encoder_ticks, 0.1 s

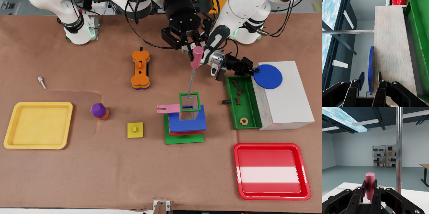R joints 34 20 26 -77 -104 136 99, 584 97 637, 97 26 -2, 26 -97 -2, 22. L joints -22 33 -31 -141 70 69 -87, 345 479 152, 43 90 3, 1 3 -100, 35. Camera 874 25 1039, -35 -3 -93, -1 100 -2
2430,2280,2340,1170,869,3594,3174,22,1796,2418,1699,443,2840,2828,1055,35

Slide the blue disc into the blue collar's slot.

2430,2280,2340,1170,869,3594,3174,0,1802,2412,1698,442,2839,2832,1059,0
